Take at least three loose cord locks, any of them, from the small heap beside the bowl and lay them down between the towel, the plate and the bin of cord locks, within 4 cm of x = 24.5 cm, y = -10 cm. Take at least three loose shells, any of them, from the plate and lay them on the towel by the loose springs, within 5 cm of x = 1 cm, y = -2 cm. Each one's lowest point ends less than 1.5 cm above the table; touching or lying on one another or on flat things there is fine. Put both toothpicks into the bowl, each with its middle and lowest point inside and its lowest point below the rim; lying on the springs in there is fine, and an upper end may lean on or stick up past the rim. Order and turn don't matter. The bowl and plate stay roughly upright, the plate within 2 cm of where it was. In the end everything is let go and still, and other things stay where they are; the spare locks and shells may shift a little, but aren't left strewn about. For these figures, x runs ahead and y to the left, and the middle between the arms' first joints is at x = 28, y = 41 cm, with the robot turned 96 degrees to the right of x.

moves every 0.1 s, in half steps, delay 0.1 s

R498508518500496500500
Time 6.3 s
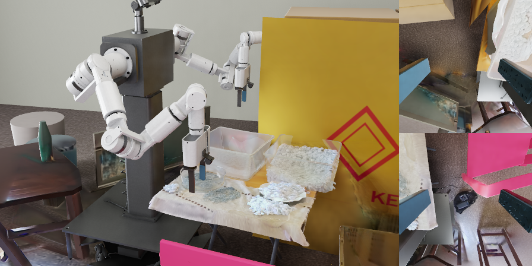C520 R496677601501600501465501406094e444638588 L553664806499600500467500405094e539630851

R497514531499494498500
R492532558499486498460 L498502501
R489546579498480501460e493514509 L498502501
R489554591498472501460e493510509
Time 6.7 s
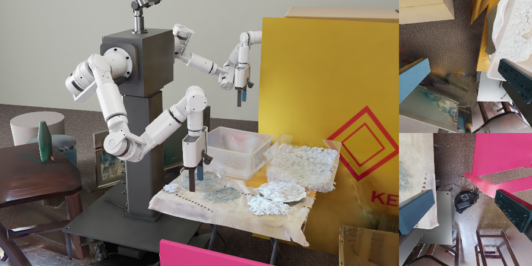C520 R495683612501600501473501404076e444642592 L553664806499600500467500405094e539630851

R488558594499464498460
R487562598499462498461
R487562598498462501475
R491558602498462501488e515516539
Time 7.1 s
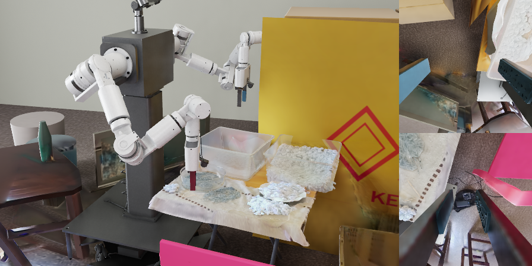C520 R492696633500600501499501400026e444647599 L553664806499600500468500405094e539630851

R491554603499462498500e517512541
R494554598499464498500
R495554596500468500500
R496546581500478500500
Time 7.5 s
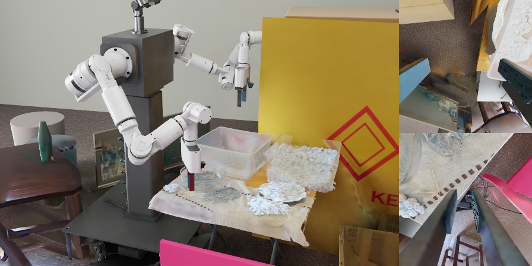C520 R490708656500600501527501404019e447651609 L553664806499600500468500405094e539630851

R496538565499484498500
R498530541499490498500
R500522523500494500500
R503510508
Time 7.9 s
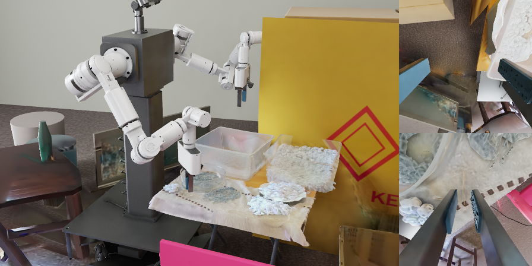C520 R488716669499600500538501408018e448655618 L553664806499600500468500405094e539630851

R504500499
R505508496
R505516496
R503510497e500496489
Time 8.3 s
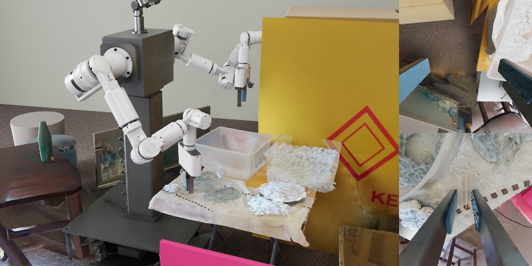C520 R488718670499600501539501408018e447655619 L553664806499600500468500405094e539630851

R503502497e503494490
R505498496
R505498496
R504498494
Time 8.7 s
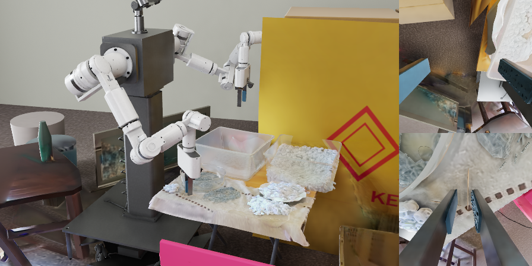C520 R487720670498600500539501408018e447655619 L553664806499600500468500405094e539630851

R504498494
hold
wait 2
R500508500
R500518500
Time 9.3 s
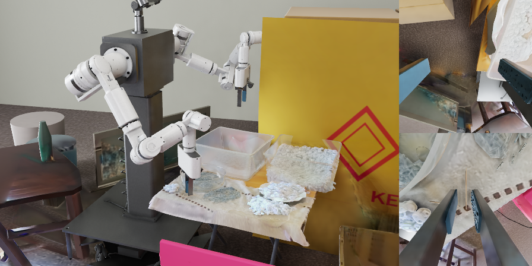C520 R488720669499600500539501408018e447655618 L553664806499600500468500405094e539630851

R500512500
hold
R500502500
R500506500
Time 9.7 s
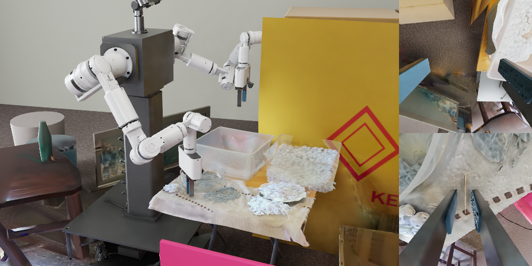C520 R489721669500600501539501408018e447655618 L553664806499600500468500405094e539630851

R500504500500500500481
R500502500500500500481
R500500500500500500492
hold
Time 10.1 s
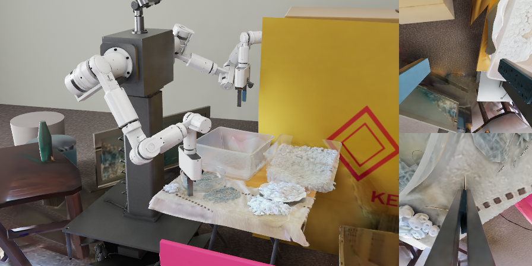C520 R489722669499600501539501408000e447655618 L553664806499600500468500405094e539630851

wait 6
R500482500
R501464502
R498440507
R498418511
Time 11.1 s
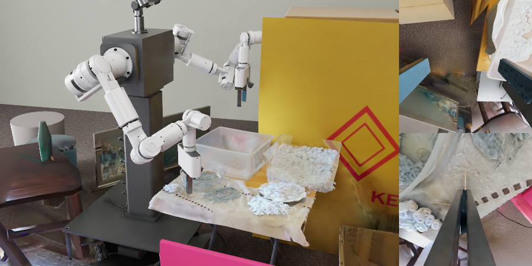C520 R488717669499600500539500408000e448654619 L553664806499600500468500405094e539630851

R499434513
R502454512
R502478506
R501496502
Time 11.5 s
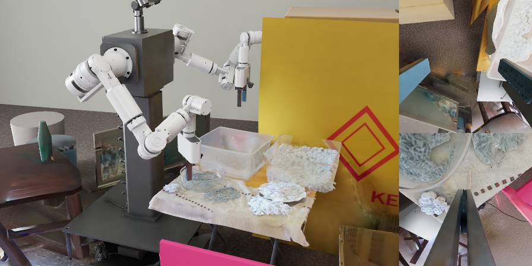C520 R488705672499600500539500408000e454651621 L553664806499600500468500405094e539630851

hold
Re504494492
R502516495500500500518
R505532492499500498518e483512494
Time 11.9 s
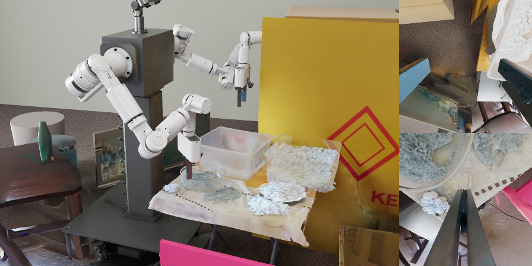C520 R488705672499600500539501408003e454651620 L553664806499600500468500405094e539630851

R504550488500500500511
R504560488
R503546490
R502530493
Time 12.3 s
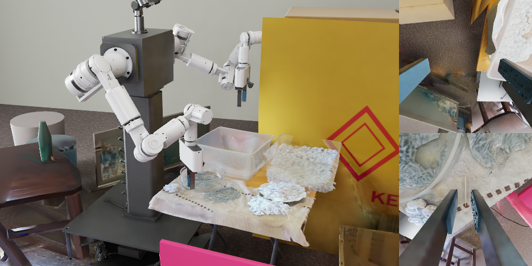C520 R490715670500600501539501408017e450653619 L553664806499600500468500405094e539630851

R501516497
hold
R500510500
R500518500
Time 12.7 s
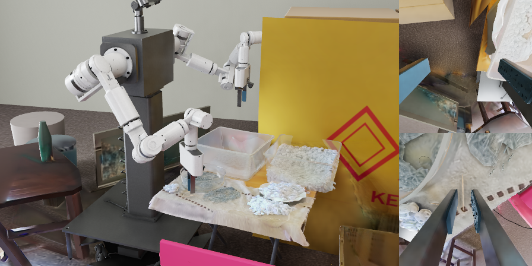C520 R490718669500600500539501408017e449654618 L553664806499600500468500405094e539630851

R500510500
hold
hold
hold
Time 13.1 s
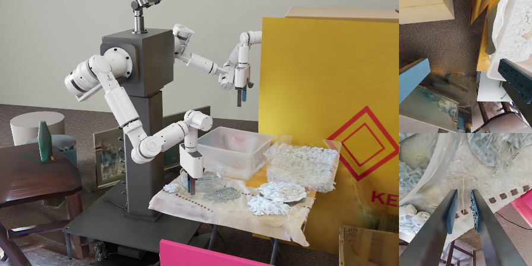C520 R490720669500600500539501408017e448654618 L553664806499600500468500405094e539630851

R498512501
R498522501
R500514500
hold
R500502500
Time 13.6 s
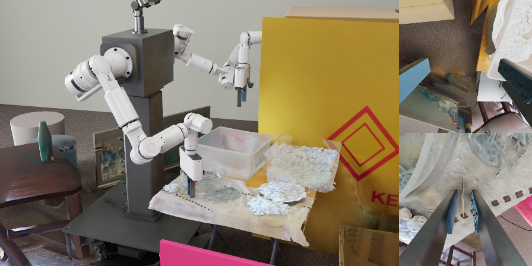C520 R490722669499600501539501408017e447655618 L553664806499600500468500405094e539630851

R500506500
hold
hold
hold
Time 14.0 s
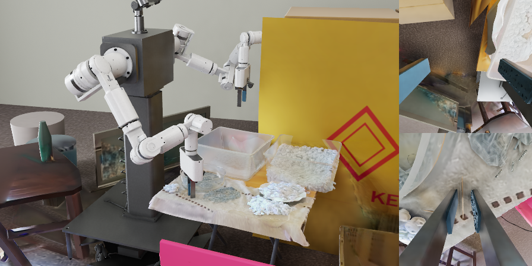C520 R490723669500600501539501408017e447655618 L553664806499600500468500405094e539630851

hold
R500500500500500500482
R500500500500500500482
R500500500500500500493
hold
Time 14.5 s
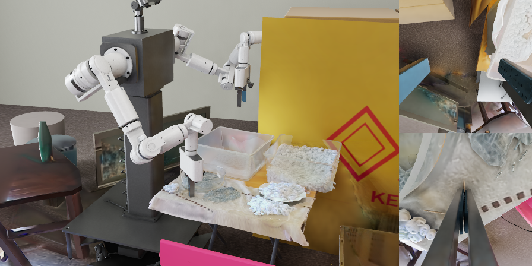C520 R490723669500600501539501408000e447655618 L553664806499600500468500405094e539630851

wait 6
R500490500
R498478501
R498456505
R498440511
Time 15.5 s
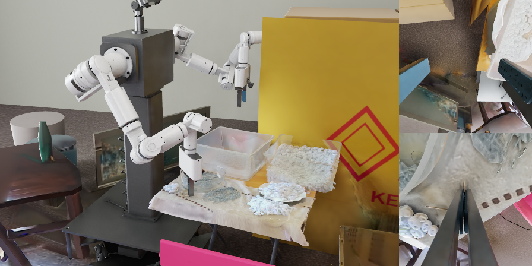C520 R489720669499600500539500408000e448654618 L553664806499600500468500405094e539630851

R499438513
R498442511
R499458509
R502472510
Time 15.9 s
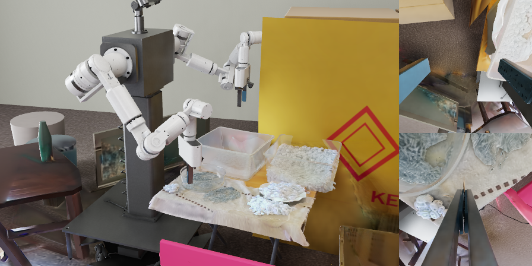C520 R488708671499600500539500408000e453651620 L553664806499600500468500405094e539630851

R500488506
Re506492493
Re504494492
hold
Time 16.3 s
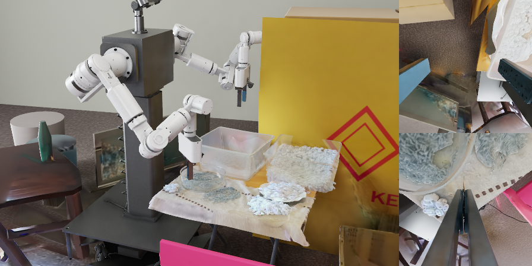C520 R488705673499600500539501408000e455650621 L553664806499600500468500405094e539630851

hold
hold
R512498515
R523494532
R537504561
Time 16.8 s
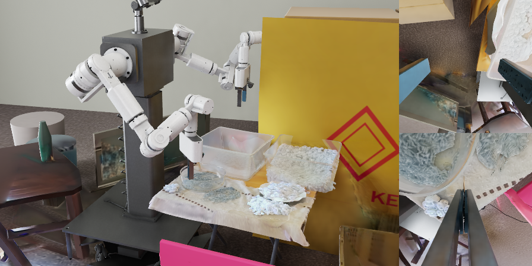C520 R490705675499600500539501408000e456649623 L553664806499600500468500405094e539630851

R551514579
R549532569
R547548553
R532546535
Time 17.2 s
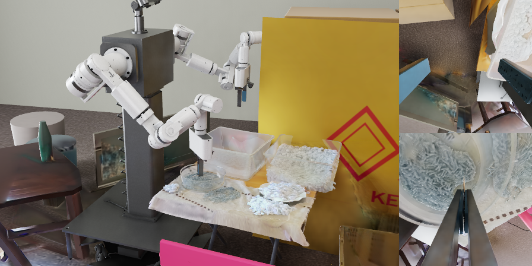C520 R500710689499600500539501408000e462647636 L553664806499600500468500405094e539630851

R519538523
R510526511
R504516505
R501508502500500500514
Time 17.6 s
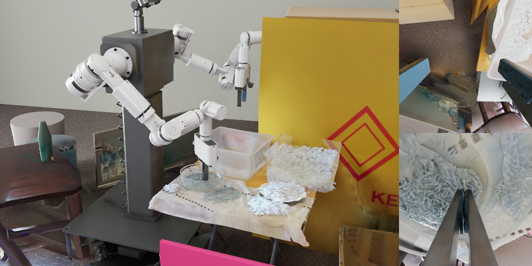C520 R505717693499600500539500408000e462647641 L553664806499600500468500405094e539630851

R500502500500500500513
R500500500500500500506
hold
hold
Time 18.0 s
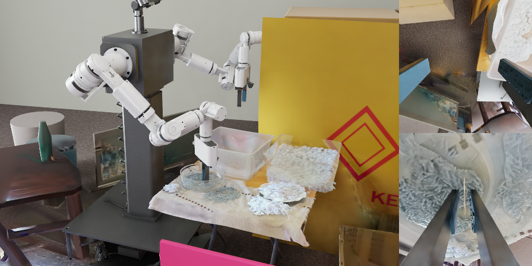C520 R505718693499600500539501408013e462647641 L553664806499600500468500405094e539630851

hold
R497484497500494500500
R493468494500488500500
R470458481500466500500
R451450467500444500500
R448454462500438500500
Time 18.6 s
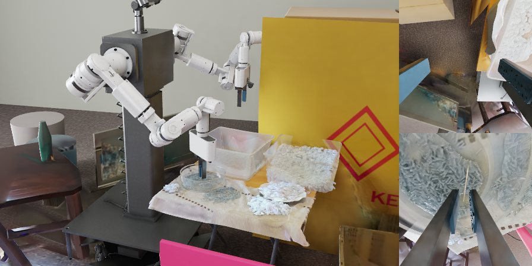C520 R500711690500600501557501418013e463646636 L553664806499600500468500405094e539630851

R449462461499434498500
R451472459500434500500
R452478458500434500500
R455506459500434500500
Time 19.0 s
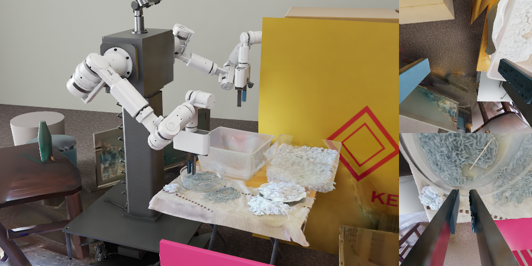C520 R489703682500600501590501457013e462643623 L553664806499600500468500405094e539630851

R458532460498434501500
R471554472500438500500
R484572485500442500500
R492560495500462500500
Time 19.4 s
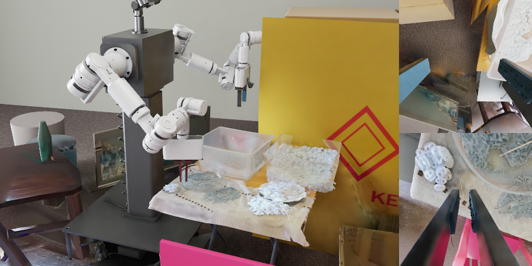C520 R482711675500600500600500507013e459642613 L553664806499600500468500405094e539630851

R497542497500480500500
R499520498500492500500
hold
R500508500
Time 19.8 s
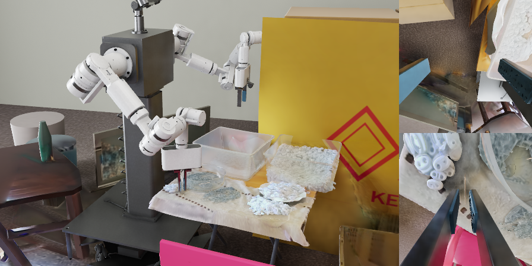C520 R480719674500600500598500521013e457643611 L553664806499600500468500405094e539630851

R500518500
R500512500e504496499
Re506492498
hold
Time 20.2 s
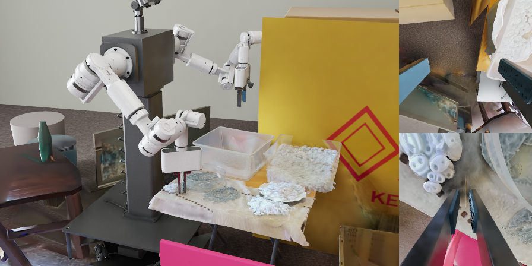C520 R480721674499600500598501521013e456644611 L553664806499600500468500405094e539630851

hold
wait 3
R500506500
R501512502
R498508501
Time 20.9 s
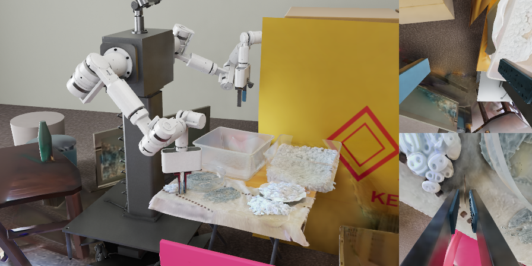C520 R481722674500600500598500520013e457643611 L553664806499600500468500405094e539630851

hold
R500502500
R500506500
R500504500
hold
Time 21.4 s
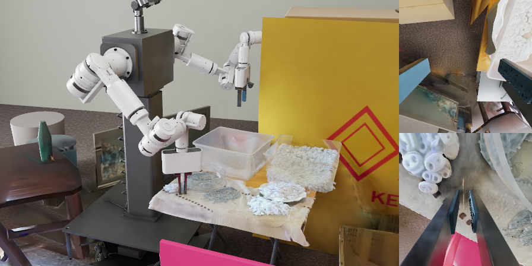C520 R481723674500600500598500520013e456644611 L553664806499600500468500405094e539630851

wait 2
R500502500
R500504500
R500504500500500500487
R500502500500500500487
R502500499
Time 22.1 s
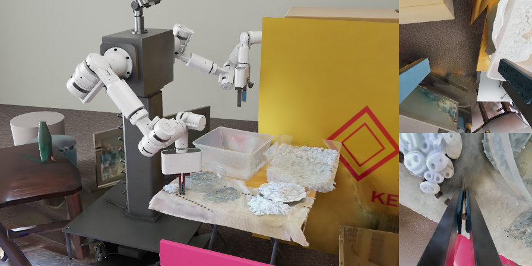C520 R480723674499600500598501520002e456644611 L553664806499600500468500405094e539630851

R498494501
hold
hold
hold
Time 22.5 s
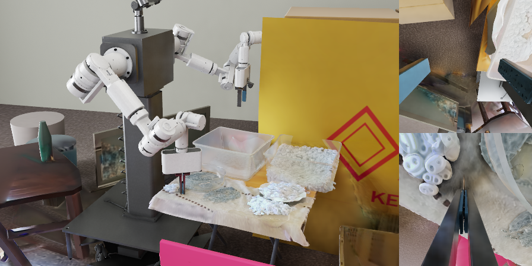C520 R480723675500600501598500520000e456643611 L553664806499600500468500405094e539630851

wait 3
R502490499
R503478501
R511458502
R524440502
R528438507
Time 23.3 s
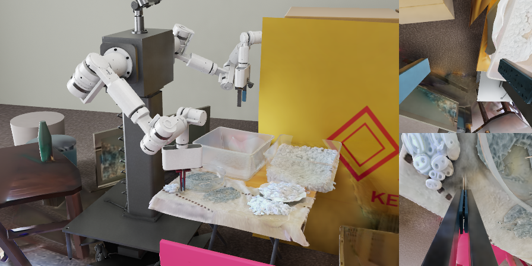C520 R482717674499600500598501520000e459641611 L553664806499600500468500405094e539630851

R529444509
R525460510
R518476508
R510490505
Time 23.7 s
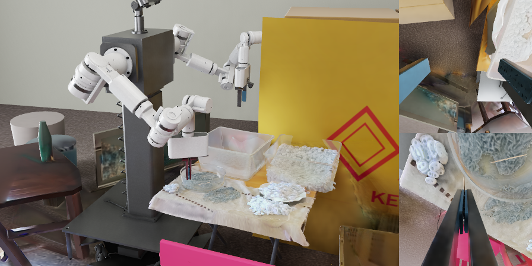C520 R487706676500600500598500520000e464636614 L553664806499600500468500405094e539630851

hold
hold
hold
R510500522
R522498543
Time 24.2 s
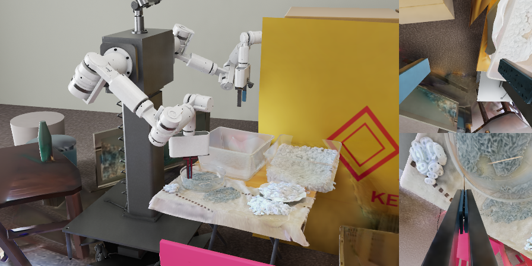C520 R488706677499600500598501520000e465636616 L553664806499600500468500405094e539630851

R530522564
R537548576
R527552561
R514548544
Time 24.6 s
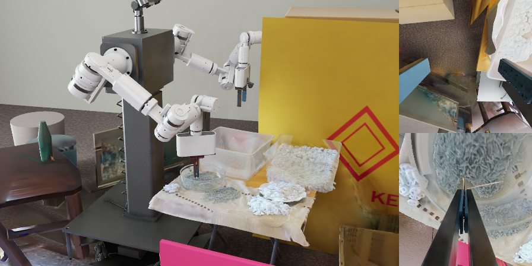C520 R495711690500600500598500520000e468637628 L553664806499600500468500405094e539630851

R508534523
R503520508
R501508502500498500514
R498502501500498500513
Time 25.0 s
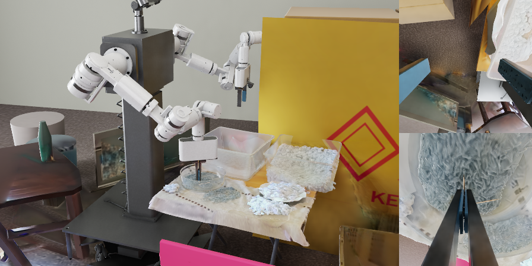C520 R497718695500600500598500521003e468639634 L553664806499600500468500405094e539630851

R500500500500500500506
hold
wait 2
R498484501
R496466500
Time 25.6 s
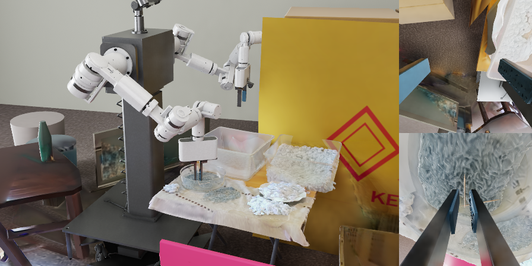C520 R497718694500600500598500521013e468639633 L553664806499600500468500405094e539630851

R470442481500504500500
R443426468500510500500
R419456447500518500516
R402488432500526500516
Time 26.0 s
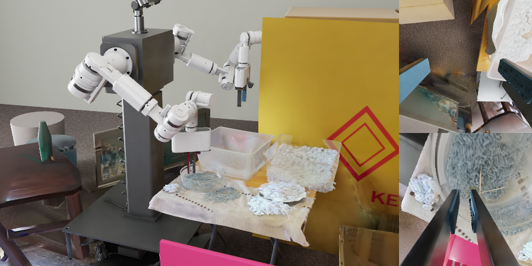C520 R488705690500600501599500515017e467638627 L553664806499600500468500405094e539630851

R416526435498522501507
R438550446500516500500
R459544464500512500500
R475534479
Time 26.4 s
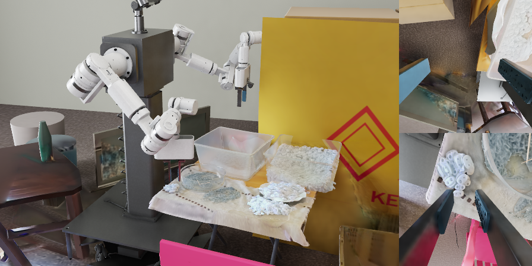C520 R470712676499600500600501499029e457644613 L553664806499600500468500405094e539630851

R488518490
R499504496e504492494
R500512500e507492495
R502522499
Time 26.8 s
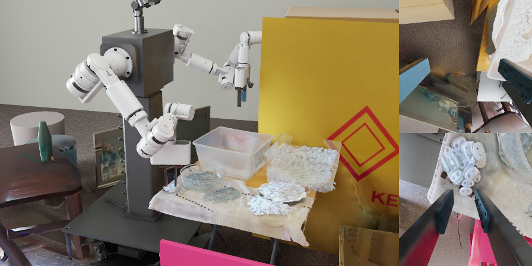C520 R469715676500600500600500498029e455645611 L553664806499600500468500405094e539630851

R500514500
hold
R500510500
R502522499
